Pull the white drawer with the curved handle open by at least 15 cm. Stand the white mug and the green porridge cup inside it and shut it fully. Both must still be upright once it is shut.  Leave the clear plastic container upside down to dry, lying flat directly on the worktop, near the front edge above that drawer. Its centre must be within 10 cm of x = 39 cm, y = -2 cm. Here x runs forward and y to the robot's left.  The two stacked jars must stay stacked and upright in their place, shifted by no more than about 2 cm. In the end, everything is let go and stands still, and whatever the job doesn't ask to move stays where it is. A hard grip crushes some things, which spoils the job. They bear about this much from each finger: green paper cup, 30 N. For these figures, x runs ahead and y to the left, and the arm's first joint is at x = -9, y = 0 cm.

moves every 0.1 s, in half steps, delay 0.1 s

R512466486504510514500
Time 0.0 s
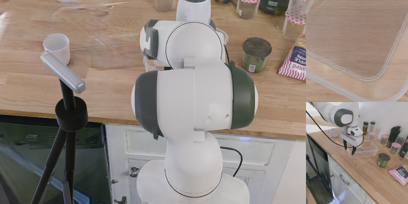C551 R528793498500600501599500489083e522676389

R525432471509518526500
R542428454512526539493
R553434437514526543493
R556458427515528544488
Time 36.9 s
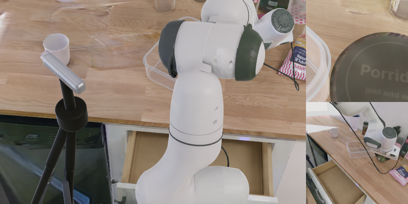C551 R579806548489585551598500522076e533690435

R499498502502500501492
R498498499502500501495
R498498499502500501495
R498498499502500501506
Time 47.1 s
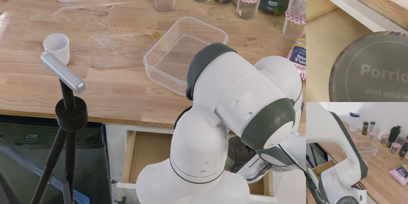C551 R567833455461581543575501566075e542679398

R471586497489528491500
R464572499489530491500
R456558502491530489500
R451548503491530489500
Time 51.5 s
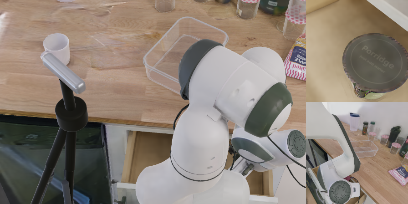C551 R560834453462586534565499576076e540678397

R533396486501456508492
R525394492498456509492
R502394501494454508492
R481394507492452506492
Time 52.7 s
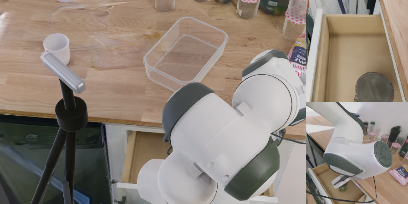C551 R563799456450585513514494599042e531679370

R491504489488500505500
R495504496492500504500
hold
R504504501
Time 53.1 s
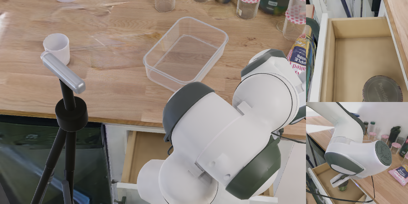C551 R561799454448585508515500599041e532679371

R504502501
hold
hold
hold
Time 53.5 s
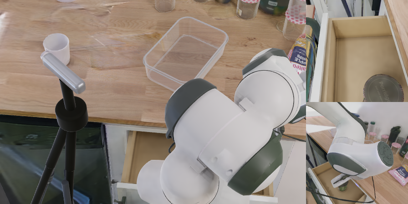C551 R562800454448585507515501599041e533678372

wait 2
R474472528503494500500
R449444557501490498500
R427420583501486498500
R415404598503486500500
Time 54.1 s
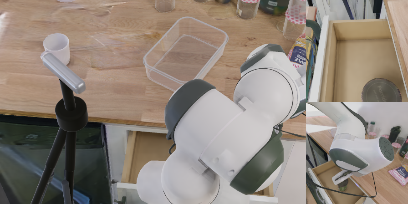C551 R558795459448585504510501600041e533678372

R409402601503488500500
R409406599503488500500
R415426588502490501500
R420442576502490501500
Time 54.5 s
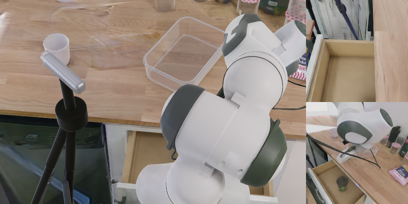C551 R545781474449586501501500600041e533678373

R426458569500490503500
R426472566500490503500
R425482567499490502500
R422486568499490502500
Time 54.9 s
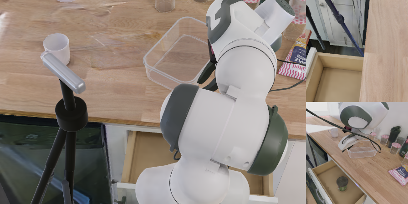C551 R535775481449586499496499600041e533678376

R416492568499490502500
R415496570499488502500
R415500570499488502500
R438504555499492502500
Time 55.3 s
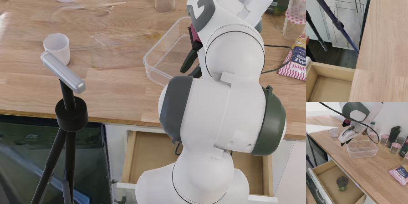C551 R522773491450586494487499599041e533677384

R438506555499494502500
R434506559499494502500
R422504565500492503500
R435504555502494501500
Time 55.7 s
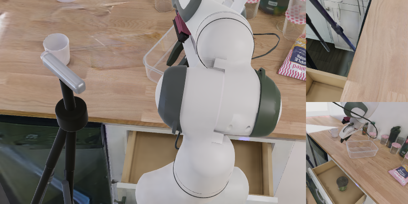C551 R513773497450586491482500598041e532677391

R434506557500494500500
R431506560502492501500
R420504566502492501500
R435506555500494503500
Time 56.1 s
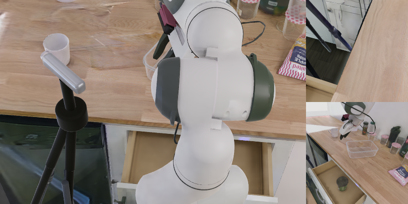C551 R505772502452587488476500597041e530677397

R431508557500494503500
R428508560500492503500
R419506565500492503500
R434506554499494502500
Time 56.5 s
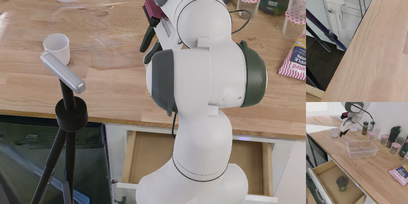C551 R494772510453587486470499596041e527678406

R429508556499494502500
R427510559497492503500
R419508562497490503500
R433508551497492503500
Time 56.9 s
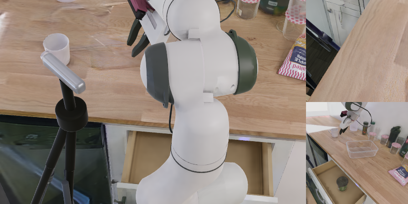C551 R485772517455588484465499594041e524680414

R429510553496492505500
R427512556496492505500
R417510561497490503500
R432510550497494503500
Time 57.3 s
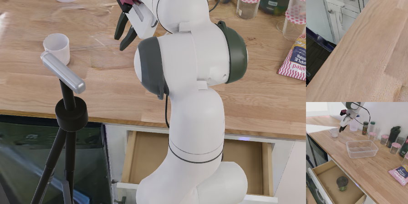C551 R475772524456588481460499592041e521683422

R428512552497492503500
R428512554497492503500
R420512561497490503500
R436514551497492503500
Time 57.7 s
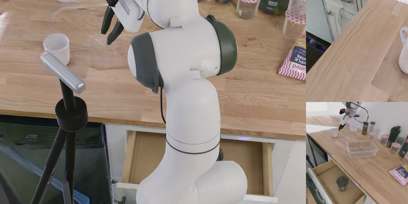C551 R465772530456588480456499590041e518687430

R435516552496490502500
R432516555497490500500
R428514560497490500500
R439514553497492500500
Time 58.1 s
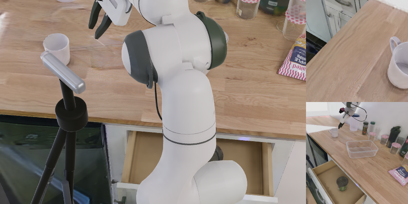C551 R456772536457587477451499587041e514693438

R445516550497492500500
R453516547497494500500
R458514543497494500500
R463514537
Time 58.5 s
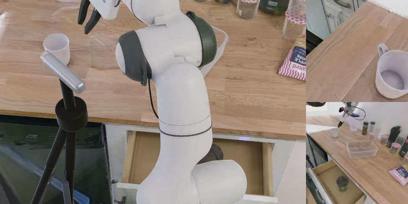C551 R448773541459587475447500585041e510700445

R467514533500496500500
R474514528
R477512525499498502500
R479510522
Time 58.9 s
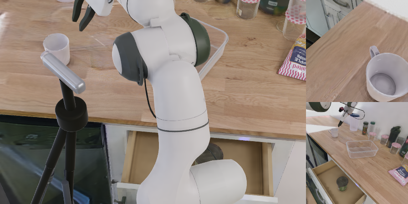C551 R444773544460588474445500584041e508705449

R480510520497498500500
R480512520
R483512517
R488514514
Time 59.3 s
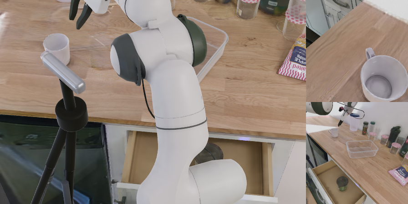C551 R442773546461588473444500583041e507708451

R494512510
R498512509
R498510506
R498510506
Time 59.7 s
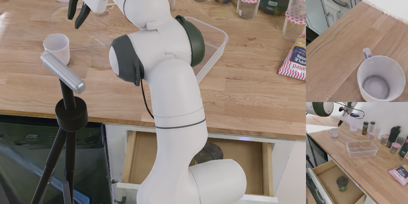C551 R441774547461588473444500583041e506710453

R499510504
R499506504
R502504504
hold
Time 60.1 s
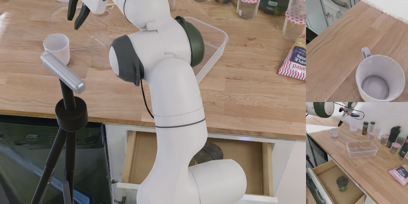C551 R441775547460588473445501583041e506711454

hold
hold
hold
hold
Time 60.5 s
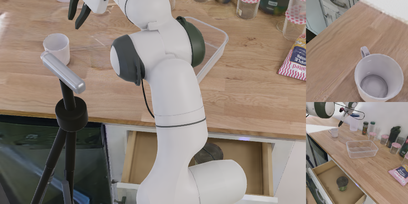C551 R441775548460587473445501583041e506711454

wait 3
R490518478
R478536458
R478536458
R473544448
R475542442
R482532450
